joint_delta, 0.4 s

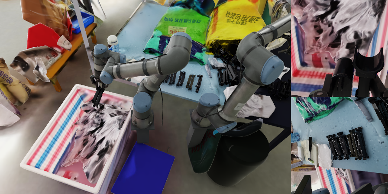R joints -156 -101 -63 -138 128 -41, 206 -592 1213, 38 64 -66, -44 -51 -74, 88. L joints -15 -66 -136 -62 102 90, 159 493 911, -17 14 -97, -28 -95 -9, 44. Camera -750 211 1968, 62 -2 -79, -3 -100 0

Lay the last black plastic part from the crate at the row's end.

L376434571459486379460
